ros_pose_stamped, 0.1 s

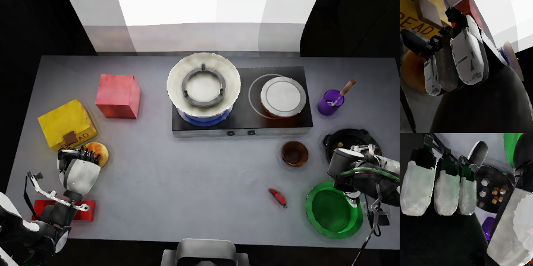R 278 -394 74, -8 18 -98, -39 90 20, 37, tips 44 103 67, 46 40 74, 26 75 5, 39 74 -10, 51 73 -28. L 400 406 41, 67 47 -58, 70 -67 27, 0, tips 21 -84 72, 19 -57 73, 18 -73 13, 35 -73 3, 51 -72 -7. Camera 150 -8 870, 36 4 -93, 2 -100 -4
right_pose: {position: {x: 0.2783, y: -0.3940, z: 0.0739}, orientation: {x: 0.202, y: -0.974, z: -0.099, w: 0.023}}
right_gripper: {position: 0.0370}
right_thumb: {thumb_x: 0.0437, thumb_y: 0.1030, thumb_z: 0.0672}
right_index: {index_x: 0.0465, index_y: 0.0399, index_z: 0.0736}
right_middle: {middle_x: 0.0257, middle_y: 0.0746, middle_z: 0.0049}
right_ring: {ring_x: 0.0391, ring_y: 0.0742, ring_z: -0.0098}
right_little: {little_x: 0.0514, little_y: 0.0730, little_z: -0.0279}
left_pose: {position: {x: 0.4002, y: 0.4057, z: 0.0413}, orientation: {x: -0.790, y: -0.404, z: -0.456, w: 0.063}}
left_gripper: {position: 0.0000}
left_thumb: {thumb_x: 0.0208, thumb_y: -0.0837, thumb_z: 0.0720}
left_index: {index_x: 0.0195, index_y: -0.0570, index_z: 0.0729}
left_middle: {middle_x: 0.0175, middle_y: -0.0730, middle_z: 0.0132}
left_ring: {ring_x: 0.0346, ring_y: -0.0726, ring_z: 0.0028}
left_little: {little_x: 0.0512, little_y: -0.0717, little_z: -0.0071}

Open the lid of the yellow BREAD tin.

right_gripper: {position: 0.0426}
right_thumb: {thumb_x: 0.0437, thumb_y: 0.1026, thumb_z: 0.0671}
right_index: {index_x: 0.0465, index_y: 0.0403, index_z: 0.0735}
left_pose: {position: {x: 0.4069, y: 0.4046, z: 0.0380}, orientation: {x: -0.793, y: -0.402, z: -0.453, w: 0.065}}
left_thumb: {thumb_x: 0.0209, thumb_y: -0.0836, thumb_z: 0.0718}
